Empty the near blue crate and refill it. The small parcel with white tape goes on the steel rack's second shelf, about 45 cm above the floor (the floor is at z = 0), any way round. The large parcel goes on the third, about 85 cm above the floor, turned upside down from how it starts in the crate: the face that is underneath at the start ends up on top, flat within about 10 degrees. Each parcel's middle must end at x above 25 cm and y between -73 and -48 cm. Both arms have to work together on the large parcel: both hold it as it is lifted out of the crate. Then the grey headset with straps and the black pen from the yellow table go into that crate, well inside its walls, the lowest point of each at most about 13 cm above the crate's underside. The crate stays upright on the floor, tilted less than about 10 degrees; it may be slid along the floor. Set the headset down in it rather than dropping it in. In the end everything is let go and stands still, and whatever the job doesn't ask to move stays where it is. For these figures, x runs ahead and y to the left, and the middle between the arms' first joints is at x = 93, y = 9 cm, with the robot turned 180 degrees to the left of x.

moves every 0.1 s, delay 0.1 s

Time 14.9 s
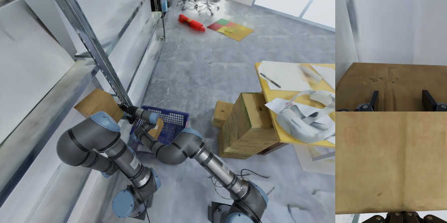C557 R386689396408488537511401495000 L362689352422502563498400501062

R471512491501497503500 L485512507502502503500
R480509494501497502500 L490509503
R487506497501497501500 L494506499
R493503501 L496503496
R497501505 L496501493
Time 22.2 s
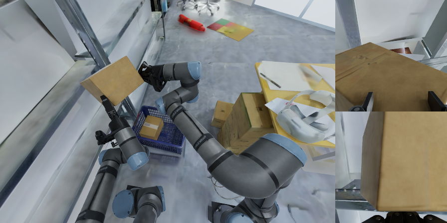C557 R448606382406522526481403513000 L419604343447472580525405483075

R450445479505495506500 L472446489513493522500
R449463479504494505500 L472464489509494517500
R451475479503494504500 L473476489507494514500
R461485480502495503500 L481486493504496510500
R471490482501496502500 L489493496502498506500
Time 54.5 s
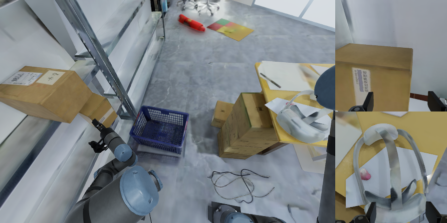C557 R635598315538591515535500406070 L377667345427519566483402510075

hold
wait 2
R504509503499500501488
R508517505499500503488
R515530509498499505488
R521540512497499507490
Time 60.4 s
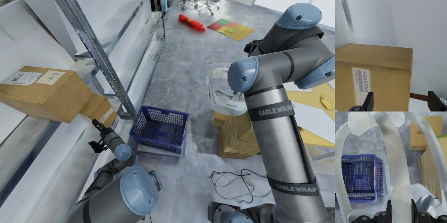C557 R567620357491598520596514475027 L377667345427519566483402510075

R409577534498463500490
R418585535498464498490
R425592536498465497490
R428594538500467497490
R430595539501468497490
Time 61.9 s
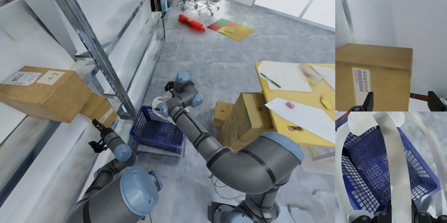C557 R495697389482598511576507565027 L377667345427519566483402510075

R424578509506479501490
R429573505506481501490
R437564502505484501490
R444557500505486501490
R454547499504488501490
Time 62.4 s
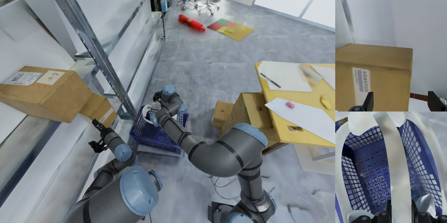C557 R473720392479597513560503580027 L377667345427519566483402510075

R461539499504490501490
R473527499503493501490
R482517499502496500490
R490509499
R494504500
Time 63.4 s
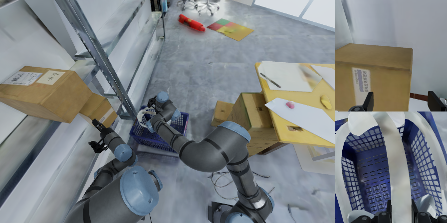C557 R462732392477596514552500585027 L377667345427519566483402510075

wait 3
R500510500
R500519500
R500535500
R500547499
R500561499
R501571499500499500490
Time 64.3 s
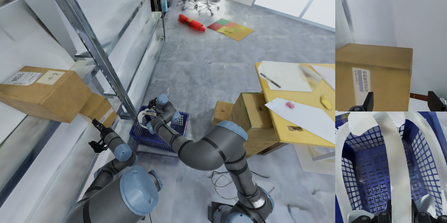C557 R462738392477596514552500585027 L377667345427519566483402510075

R501581499
R501588499
R501592499
R501595499
R501594499
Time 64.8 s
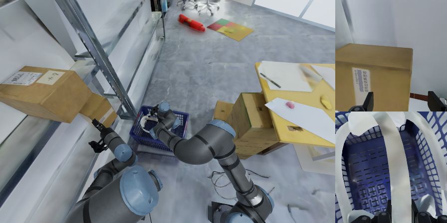C557 R462762392477596514551500586027 L377667345427519566483402510075

R501593499
R500586500
R500579500
R500568500
R500559500
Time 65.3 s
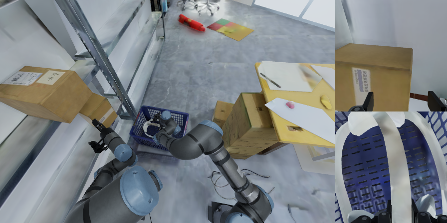C557 R462789391477596514551500586027 L377667345427519566483402510075

R500546500
R500536500
R500524501
R500514501
R500508501
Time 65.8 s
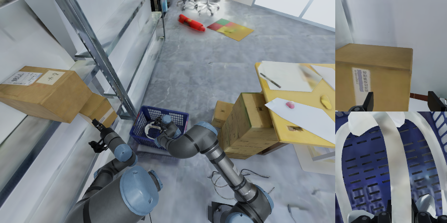C557 R462803391477596514551500586027 L377667345427519566483402510075

R500504501
hold
hold
hold
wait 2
R501499500500500500515
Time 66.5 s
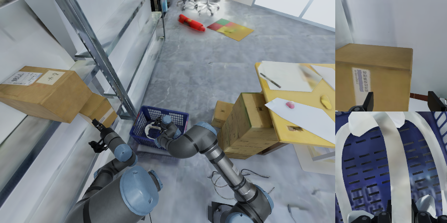C557 R462804392477596514551500586027 L377667345427519566483402510075

R500499500500500500515
R499491501500500500515
R498483503500500500515
R498469505500500500509
R498457507
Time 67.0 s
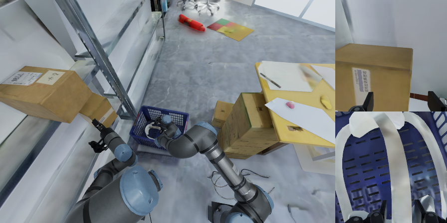C557 R461803392477596514551500586042 L377667345427519566483402510075

R499442509
R500430511500498499500
R504415513501497499500
R508403514502495498500
R516393515503493497500
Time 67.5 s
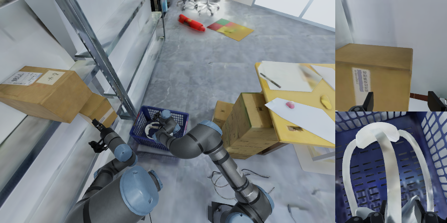C557 R461785395477596514550499586042 L377667345427519566483402510075

R523386516505491496500
R533384517506488494500
R541384517507485493500
R552388518508481491500
R560391519509478489500
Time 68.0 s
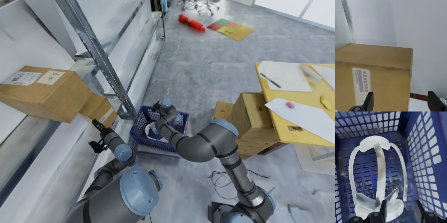C557 R468752400479596517541493591042 L377667345427519566483402510075

R570398522511474486500
R578404523512471484500
R588414526512467481500
R595422528511464479500
R602433530510461476500
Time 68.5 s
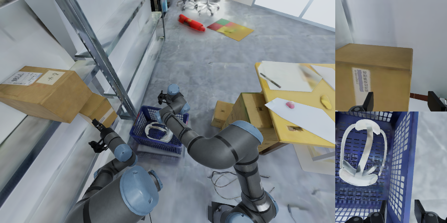C557 R489723407488597523513479597042 L377667345427519566483402510075

R606442531509459474500
R609448531507458473500
R611452531506457471500
R613452529504459472500
R614451527503461472500
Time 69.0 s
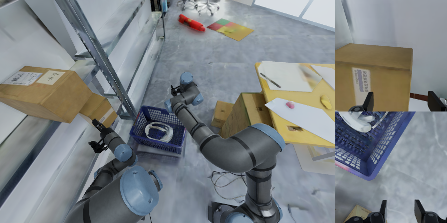C557 R521705417502595530465473590042 L377667345427519566483402510075

R613447524502465474500
R612443521501469476500
R609437517501475480500
R607432514501481483500
R602424511503489489500
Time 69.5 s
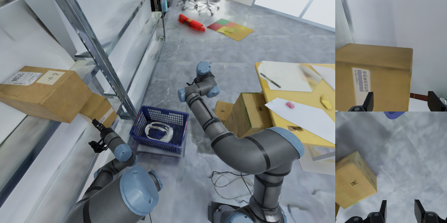C557 R554690425515592535431484571042 L377667345427519566483402510075

R597418508505496494500
R588410504509507503500
R581403501512515510500
R575406494513525518500
R572410488512532523500
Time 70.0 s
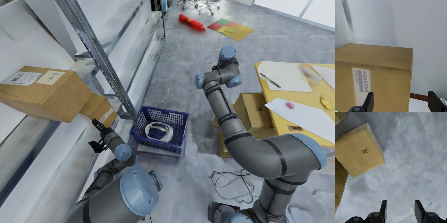C557 R582665427518589541430482569042 L377667345427519566483402510075

R570421479510537526500
R569432473508540528500
R567443466505542528500
R566452462504543529500
R563460458502544529500
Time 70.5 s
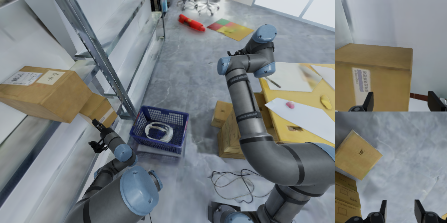C557 R603643422511589545467460586042 L377667345427519566483402510075

R561466455500544529500
R559471453499545528500
R556474451498545528500
R554477449497545528500
R551479448496545528500
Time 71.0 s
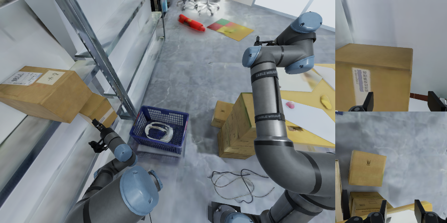C557 R622633409504591542521458588042 L377667345427519566483402510075

R548482447495545527500
R545483447494544526500
R540486449494542524500
R536487452494539523500
R530489457495534520500
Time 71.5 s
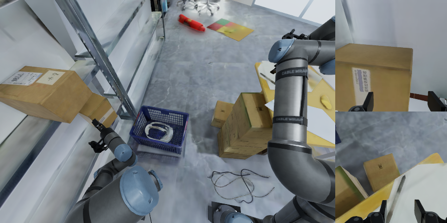C557 R636628393497593537568475569042 L377667345427519566483402510075

R526490461495530517500
R520492468496525514500
R516493473496521512500
R511495481497514508500
R506497488498509505500
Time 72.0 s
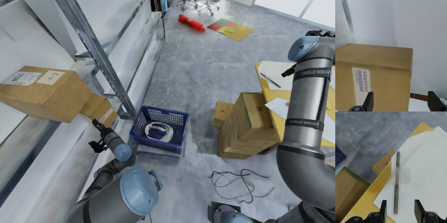C557 R644626382491593535588491546042 L377667345427519566483402510075

R503498493499505503500
R501499496
R500499497
R500499498
hold
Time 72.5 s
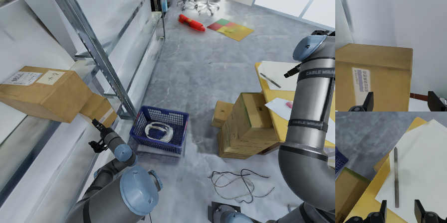C557 R645625380490593534591495541042 L377667345427519566483402510075

hold
hold
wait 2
R499508503497500499482
R498516506495499499482
R498529510491499499482
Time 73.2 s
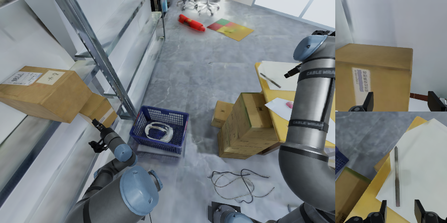C557 R645625380490594533591495541042 L377667345427519566483402510075

R496539514488499499490
R496546515487499499500
R495550516487499499500
R495548514491499499500
R496545512494500499500
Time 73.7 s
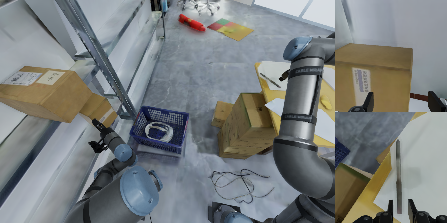C557 R644636383491597523591499542024 L377667345427519566483402510075

R496538509496500499500
R497532508
R498522505
R498513504
R499506502
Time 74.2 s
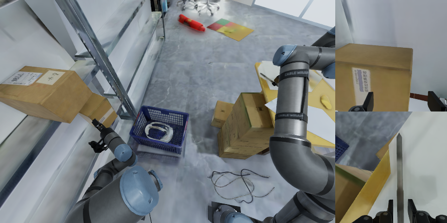C557 R643647385491598518591500542024 L377667345427519566483402510075

R499504502
R499503502
R499503502
R499503502
R499503502
R499503502
R499503502
R499503502
R499503502
R499503502
R499501502500500500476
R499499502500500500476
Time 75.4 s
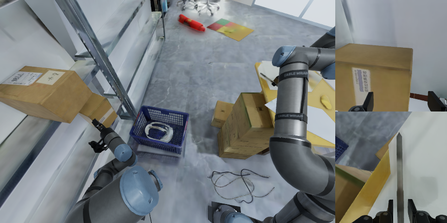C557 R643647386492598519591500542024 L377667345427519566483402510075

R499499502500500500476
hold
R499500501500500500491
R499501501500499500492
R499501501500499500492
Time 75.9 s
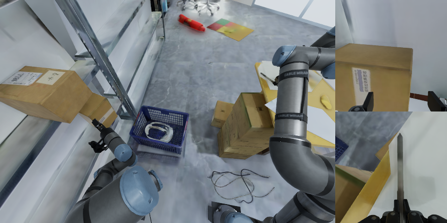C557 R643647386492598519591500542009 L377667345427519566483402510075

hold
hold
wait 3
R499491499
R498483498502501500492
R494469496503501499492
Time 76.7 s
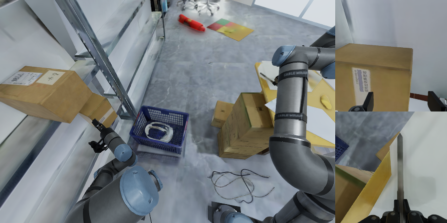C557 R643646386491598519591500542009 L377667345427519566483402510075

R490457494505501498492
R477445493506502498492
R466438492506503498492
R443445496504505501492
R423454501502506503492
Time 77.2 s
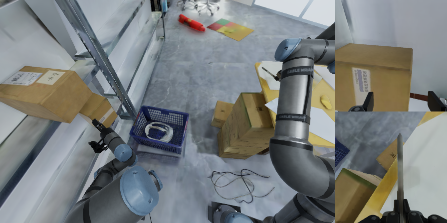C557 R638634385493597523591497541009 L377667345427519566483402510075

R405476506499508505492
R393495510496509506492
R388516511492510507492
R386531511490510507492
R386542510489510506492
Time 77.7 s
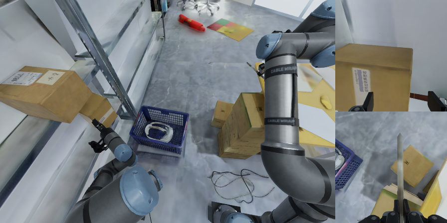C557 R610629387490597522594502534009 L377667345427519566483402510075

R387549508488510505492
R388554504488510504492
R389558502487509503492
R392562498488508501492
R393565496488508500492
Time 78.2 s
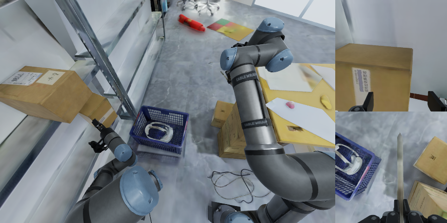C557 R576644390486598511597511523009 L377667345427519566483402510075

R396570493489507498492
R399573491489506497492
R402578488490505496492
R405581486491505495492
R409585484492504494492
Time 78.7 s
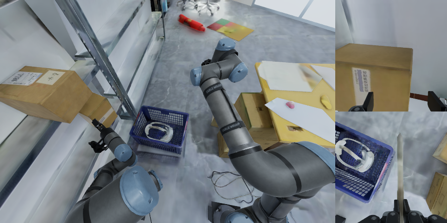C557 R548662389487599501598512516009 L377667345427519566483402510075

R412588482493503493492
R417592481494502493492
R421596480495502493492
R428601481496502493492
R434605481496502493492
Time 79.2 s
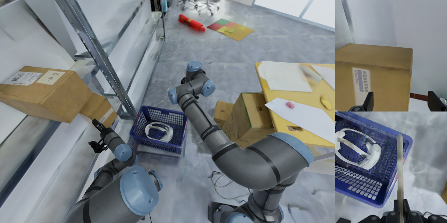C557 R519691383494600493599507512009 L377667345427519566483402510075

R443610483497501494492
R451614485498501495492
R462618489498501496492
R471621492
R480624495
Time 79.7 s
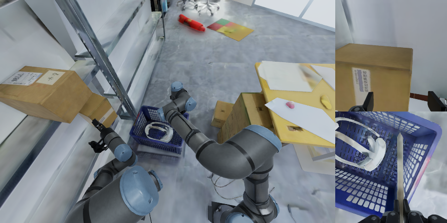C557 R502724379500599490599501510009 L377667345427519566483402510075

R487625496
R491626497
R494626497
R496626497
R498625496
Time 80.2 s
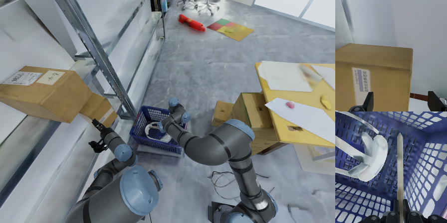C557 R497761378501599489599500510009 L377667345427519566483402510075

R500618495
R501612494
R502600493
R502590494
R502576494
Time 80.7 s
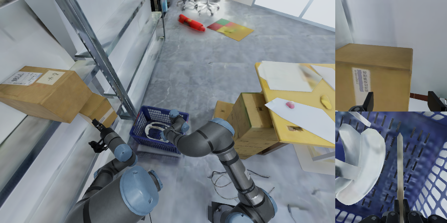C557 R497796377501599489599500510009 L377667345427519566483402510075

R503565495
R503550495
R502539496
R502525498
R501515499
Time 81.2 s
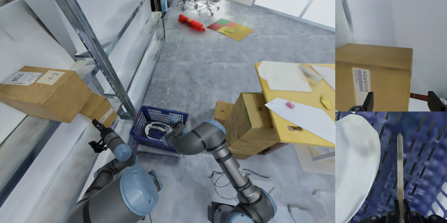C557 R497815375501599489599500510009 L377667345427519566483402510075

R501508500
R500504500
hold
hold
hold
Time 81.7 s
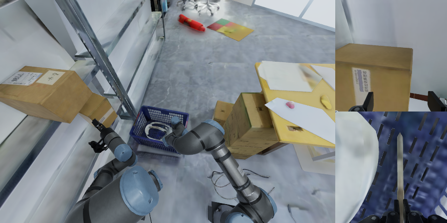C557 R497818375501599489599500510009 L377667345427519566483402510075

hold
hold
R500499500500500500518
R500499500500500500518
R500492500500500500518
R500485500500500500518
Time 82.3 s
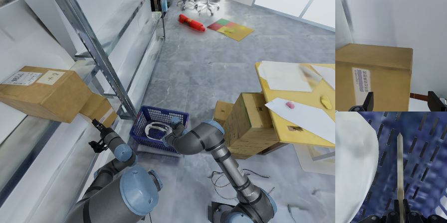C557 R497818375501599489600500510014 L377667345427519566483402510075

R500470500500500500507
R500458500
R500442500
R500429500
R500416500
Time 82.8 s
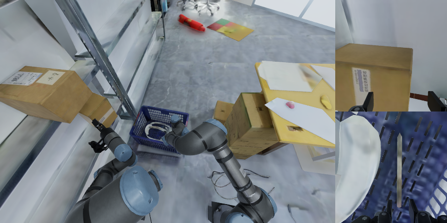C557 R497809375501599489600500510027 L377667345427519566483402510075

R500406500
R500400500
R500397500
R501398499
R501400499
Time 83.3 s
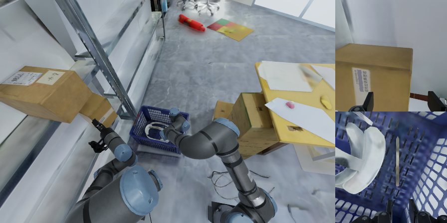C557 R497782375501599489600500510027 L377667345427519566483402510075

R501409499
R501417499
R500431500
R500443500
R500461500
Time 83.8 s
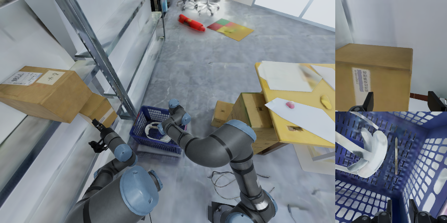C557 R497756375501599489600500510027 L377667345427519566483402510075

R500475500
R500485500
R500492500
R500496501
hold
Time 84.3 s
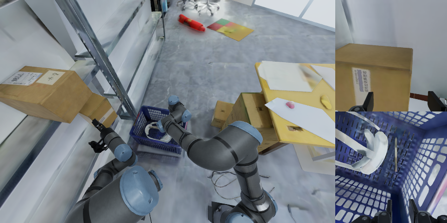C557 R497748375501599489600500510027 L377667345427519566483402510075

hold
hold
R500502500
R500502500
R500502500
R500502499
R501502499
R501502499
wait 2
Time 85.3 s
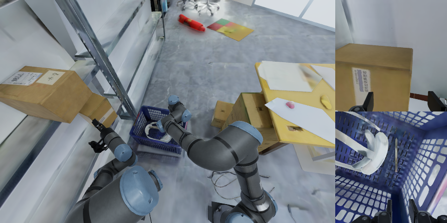C557 R497747375501599489600500510027 L377667345427519566483402510075

hold
hold
hold
hold
hold
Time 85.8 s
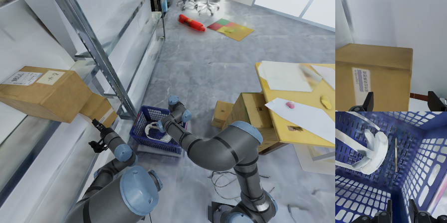C557 R497748375501599489600500510027 L377667345427519566483402510075

hold
hold
hold
hold
hold
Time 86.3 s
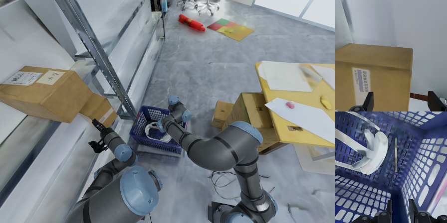C557 R497748375501599489600500510027 L377667345427519566483402510075

hold
hold
hold
hold
hold
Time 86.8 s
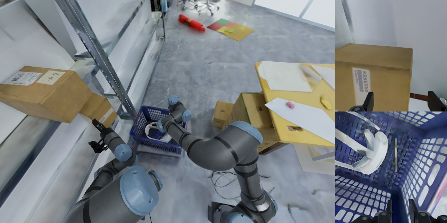C557 R497748375501599489600500510027 L377667345427519566483402510075

done
